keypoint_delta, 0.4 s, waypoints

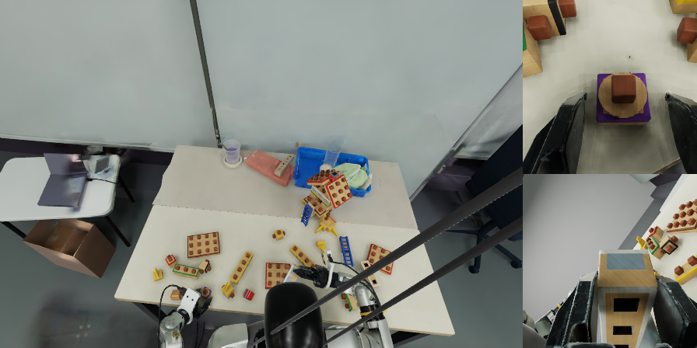R 139 846 323, -97 -7 22, 7 82 57, 31. L -175 1001 288, 43 53 73, 86 0 -51, 48. Camera 1016, 2 75 66, 100 -3 0

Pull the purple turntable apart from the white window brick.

R545487478519566580527512543 L486468479504500499496499503
